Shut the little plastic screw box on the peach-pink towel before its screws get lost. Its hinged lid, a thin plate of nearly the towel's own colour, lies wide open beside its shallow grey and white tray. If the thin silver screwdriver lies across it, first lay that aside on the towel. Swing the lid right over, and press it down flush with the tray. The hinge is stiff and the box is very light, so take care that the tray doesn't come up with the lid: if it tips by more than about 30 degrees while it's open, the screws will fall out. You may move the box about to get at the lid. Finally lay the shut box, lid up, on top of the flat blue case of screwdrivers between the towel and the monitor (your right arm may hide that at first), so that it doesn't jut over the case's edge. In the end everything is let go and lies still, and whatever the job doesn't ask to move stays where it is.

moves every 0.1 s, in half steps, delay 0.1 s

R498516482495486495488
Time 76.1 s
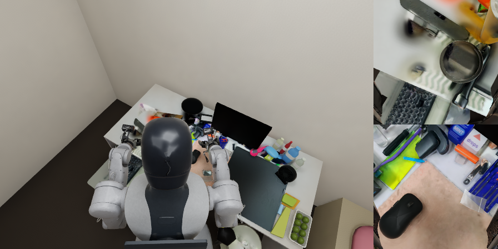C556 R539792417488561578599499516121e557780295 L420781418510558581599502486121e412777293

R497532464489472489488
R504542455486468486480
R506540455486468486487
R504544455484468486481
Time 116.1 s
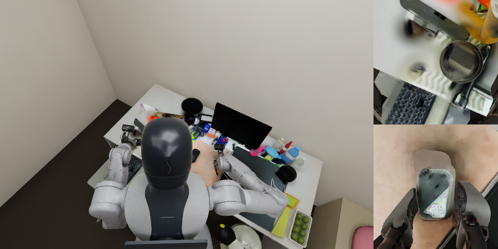C556 R563829393501590544600498502039e607745305 L420781418510558581599502486121e412777293

hold
R506490528500512500490
R513478555500524500490
R510476561502524502490
R506484564502524502490
R509492567500526502490
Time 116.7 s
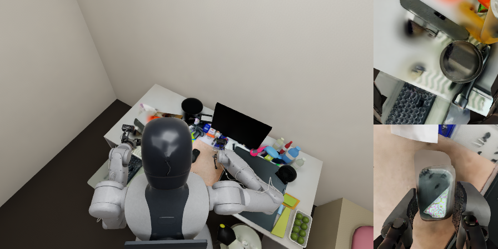C556 R566825402508590544599497488039e603749310 L420781418510558581599502486121e412777293

R504494560500522502490
R506496562500522502490e455542542
R509500567500526500490e446546549
R504500560500524502490
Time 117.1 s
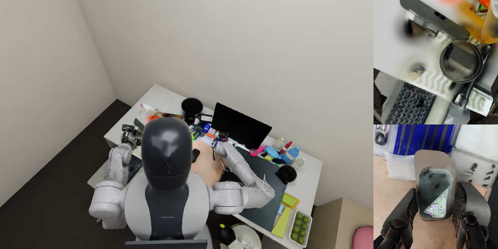C556 R570824416517590541595496468039e595757320 L420781418510558581599502486121e412777293

R500500561501524504490
R506506564500526502490
R504504560500522502490
R499518542500516502490e444526534
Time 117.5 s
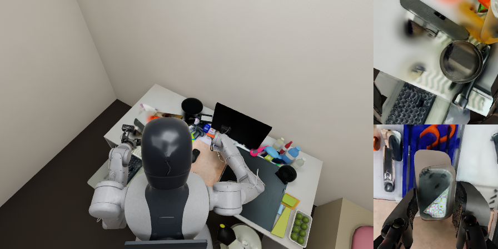C556 R572824428523589538588498453039e586761329 L420781418510558581599502486121e412777293

R500528528500510500490e444532519
R492536515497508504490
R493530511496508503490
R500520514500506500490
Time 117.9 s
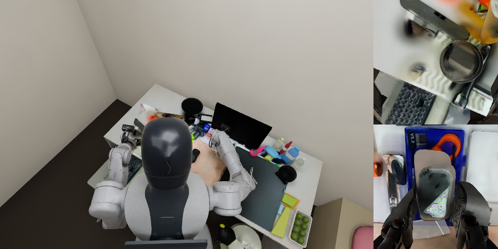C556 R572829432525590537585497447039e579765333 L420781418510558581599502486121e412777293

R499516510e469514506
R497510504e474516499
R492514497
R494516497
